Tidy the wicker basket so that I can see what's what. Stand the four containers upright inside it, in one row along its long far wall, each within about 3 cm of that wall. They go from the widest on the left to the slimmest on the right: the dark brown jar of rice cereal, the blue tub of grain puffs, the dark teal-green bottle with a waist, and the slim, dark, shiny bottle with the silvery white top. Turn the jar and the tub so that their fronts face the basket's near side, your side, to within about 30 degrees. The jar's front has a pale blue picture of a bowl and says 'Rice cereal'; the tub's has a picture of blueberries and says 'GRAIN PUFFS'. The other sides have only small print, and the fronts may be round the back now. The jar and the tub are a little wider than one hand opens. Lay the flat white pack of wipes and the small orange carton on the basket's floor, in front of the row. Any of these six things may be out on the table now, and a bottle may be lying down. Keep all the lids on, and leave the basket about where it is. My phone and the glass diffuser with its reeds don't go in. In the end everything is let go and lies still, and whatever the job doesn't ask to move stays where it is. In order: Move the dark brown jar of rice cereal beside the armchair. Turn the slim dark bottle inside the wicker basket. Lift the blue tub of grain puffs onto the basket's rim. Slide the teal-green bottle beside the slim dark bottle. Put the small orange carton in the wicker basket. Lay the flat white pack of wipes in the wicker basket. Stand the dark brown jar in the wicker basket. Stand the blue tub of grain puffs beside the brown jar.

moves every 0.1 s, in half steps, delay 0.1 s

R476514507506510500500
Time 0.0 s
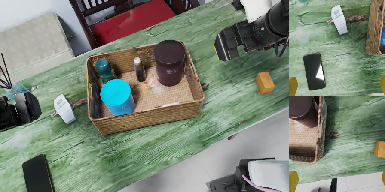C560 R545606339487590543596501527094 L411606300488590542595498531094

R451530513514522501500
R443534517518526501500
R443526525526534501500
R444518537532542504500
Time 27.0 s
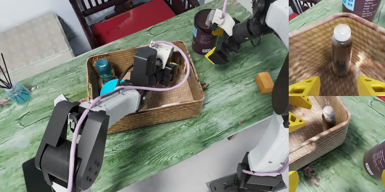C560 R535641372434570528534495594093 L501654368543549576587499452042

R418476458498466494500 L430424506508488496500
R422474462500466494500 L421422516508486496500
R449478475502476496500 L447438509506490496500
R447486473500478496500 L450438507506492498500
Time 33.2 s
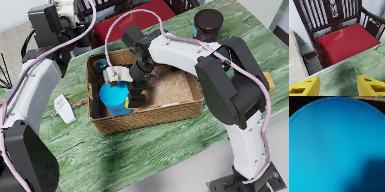C560 R462658340439576479469501595093 L434618382503544590600500497042

R496510494
R496508494
R498504498
hold
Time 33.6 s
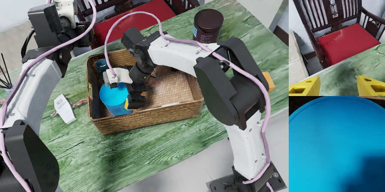C560 R461659339439576479469501595093 L434618382503544590600500497042

hold
hold
hold
R502500500498498500478
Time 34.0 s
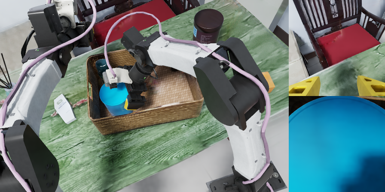C560 R461659339439576479469500595093 L434618382503544590600500497042

R502500498498498500478
R502500498498498500481
R502500500498498500481
R502500498498498500481
hold
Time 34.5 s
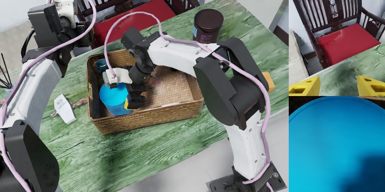C560 R461659339439576479469500595091 L434618382503544590600500497042

hold
hold
hold
R507486490494500496490
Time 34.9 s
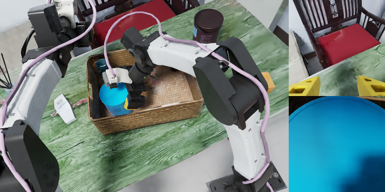C560 R461659339439576479468500595091 L434618382503544590600500497042

R513472483492500494490
R515444483492500494490
R517420487496498494490
R530396502
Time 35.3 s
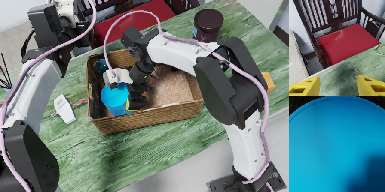C560 R463657337443578474467507594091 L434618382503544590600500497042

R547386513508498498490
R577382520510500497490
R597372525512502497490
R597362519516506499490
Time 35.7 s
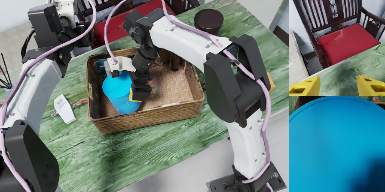C560 R469645340445579473467510594091 L434618382503544590600500497042

R590358511518508503490
R563366487516510507490
R540376472515510511490
R519396445511510513490
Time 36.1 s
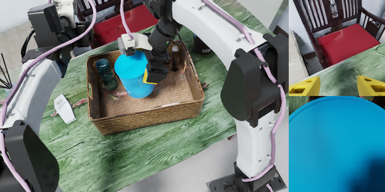C560 R481630344444580479472505596091 L434618382503544590600500497042

R506408430509510515490
R498426428505510514490
R488442419503508514490
R484454419501506516490
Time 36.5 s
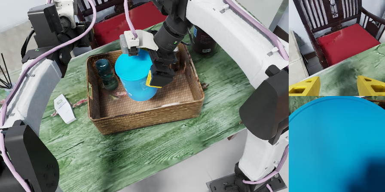C560 R484619334442579483476503597091 L434618382503544590600500497042

R483460413501506516490
R481464413501506518490
R481468413503506518490
R480474417503506518490
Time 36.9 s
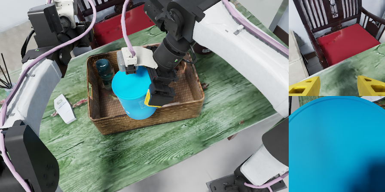C560 R483618321441579481476506597091 L434618382503544590600500497042

R478488425505506518490
R474502432507508518490
R473506448509510517490
R470518466513512517490
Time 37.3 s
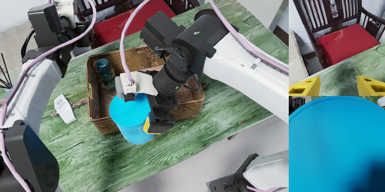C560 R482622303441577477475510596091 L434618382503544590600500497042

R465530482517514519490
R464534490517514519490
R460536502519514519490
R455536514521514521490
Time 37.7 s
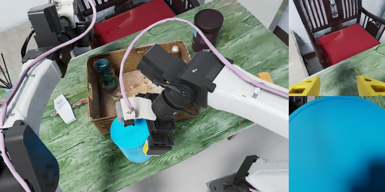C560 R481633295441578478478511597091 L434618382503544590600500497042

R453542518523516523490
R455546520523514523490
R455542524523514523490
R454532528523512525490
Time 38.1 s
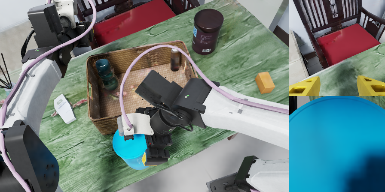C560 R479646293442579481481510598091 L434618382503544590600500497042

R456508530521510525490
R461506526517508521490
R465504524515506521490
R471510518513504517490
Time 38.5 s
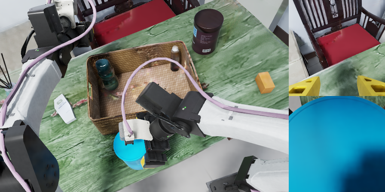C560 R477655294440579486484505599091 L434618382503544590600500497042

R475508515513504515490
R473494515513504517490
R475488515513504517490
R477488515511504517490
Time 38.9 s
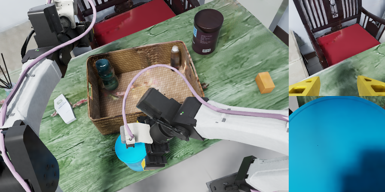C560 R477660294441579486484505599091 L434618382503544590600500497042

R479492515509504515490
R481496513509502513490
R485500511507502510490
R490506507506504508490
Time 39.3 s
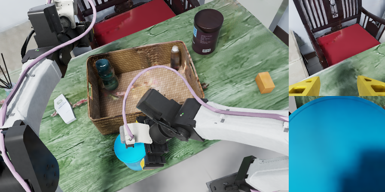C560 R476661294439578487484504599091 L434618382503544590600500497042

R494504506506504506490
R496504506506504506490
R498502506504504504490
R498502506504504502490
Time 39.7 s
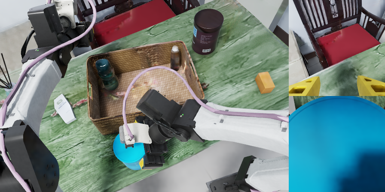C560 R476661295438577487483503599091 L434618382503544590600500497042

R498502506
R498502506504504502490
R498502506
R500502504
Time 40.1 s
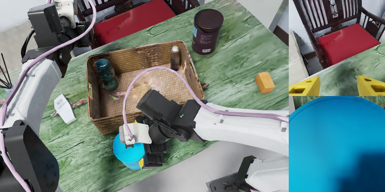C560 R475661295437577488483502599091 L434618382503544590600500497042

hold
hold
hold
hold
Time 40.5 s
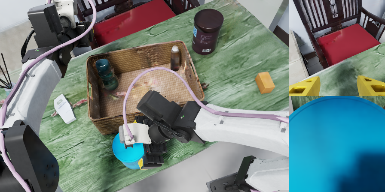C560 R475661295436576489484501599091 L434618382503544590600500497042

hold
hold
R502500500500500500514 L500500500500500500532
L500500500500500500532
L500500500500500500516
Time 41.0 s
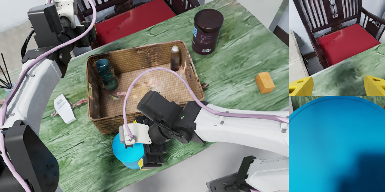C560 R475662295437577490485501599092 L434618382503544590600500497065

R496492500
R490488501
R490486501500498506500
R514482497498496502500 L511516479498482498500
R538476494494494496500 L520530457496466496500
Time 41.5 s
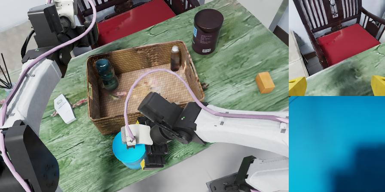C560 R477663295438578490486502599093 L434618381502544590600500497073

R560464495494502494500 L529540441494454496500
R574456500494508492500 L535530444496452496500
R562460497496508492500 L516514459500456496500
R566464498495518488500 L504520458500452496500
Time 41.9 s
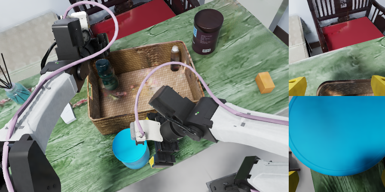C560 R485657296440579492490503599093 L442625372489549586599499513073

R572468498495528484500 L507528450498450496500
R566474502497528486500 L504528454496456498500
R566474508499534486500 L515534449494456498500
R565476512499538484500 L513540441490454497500
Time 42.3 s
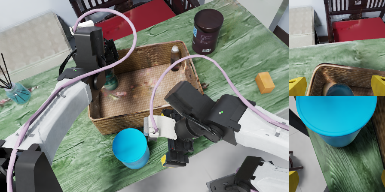C560 R494652295442581497500503600093 L445629366475550583595497530073

R557480513499534486500 L509544440488458499500
R561474519499534488500 L517548437486460499500
R563476523497532490500 L519546439486462501500
R559476523497530490500 L519544443486466501500
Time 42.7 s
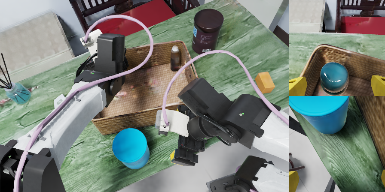C560 R504648298447584508519503598093 L451633359462553576588496547073

R549480521496524492500 L517542453486472503500
R541484518496518492500 L508538464488476505500
R537488518496516494500 L505534474490480505500
R529488516498512496500 L507530480490484505500
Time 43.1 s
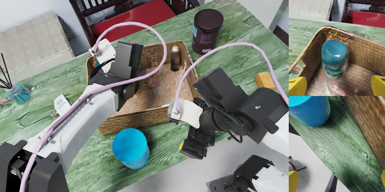C560 R511646302451586513533504594093 L455636352455556570582496557073

R523488513500508496500 L507526486490486507500
R517488511 L507522488492488508500
R515486513500504498500 L505522490492490508500
R513486513 L505522488489490509500
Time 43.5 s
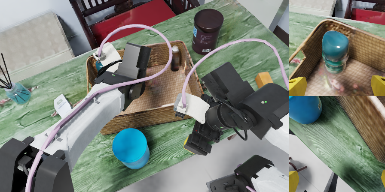C560 R515645303454587515539505592093 L457638350453557567580495560073

R513488511500504498500 L505522488489490509500
R510490509 L505520490489492509500
R504492504 L500520492491494510500
R502492504 L496516496491494510500
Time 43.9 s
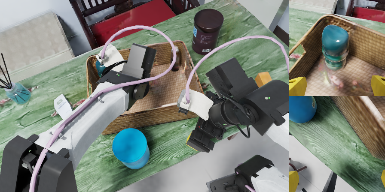C560 R517644305455588517543504590093 L459639349451558565578495562073

R500492502 L494514498491496510500
R500492504 L496516498491496510500
R498492502 L496514498491496510500
R498492504 L496514498491498510500
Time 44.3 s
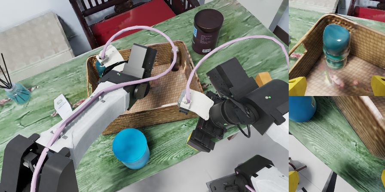C560 R518644305456588517543504590093 L459640349450558564577496563073

R498492502 L498508496496498506500
R498496500
hold
hold
